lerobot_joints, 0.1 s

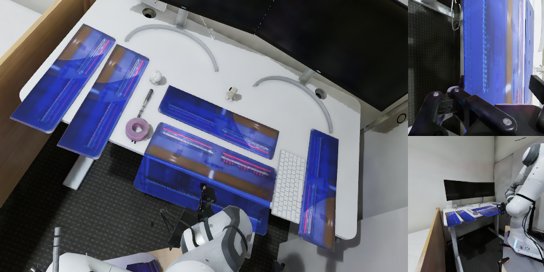R joints -26 -24 -48 -167 81 145 -38, 252 -306 24, 83 -5 -56, 53 -25 81, 88. Camera -10 -4 994, 42 -31 -85, -14 -95 28
{"j1.pos": -25.7, "j2.pos": -23.9, "j3.pos": -48.0, "j4.pos": -167.0, "j5.pos": 81.0, "j6.pos": 144.6, "j7.pos": -38.1, "grip.pos": 100}

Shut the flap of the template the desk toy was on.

{"j1.pos": -33.2, "j2.pos": -33.9, "j3.pos": -36.6, "j4.pos": -168.6, "j5.pos": 67.4, "j6.pos": 149.9, "j7.pos": -18.3, "grip.pos": 100}
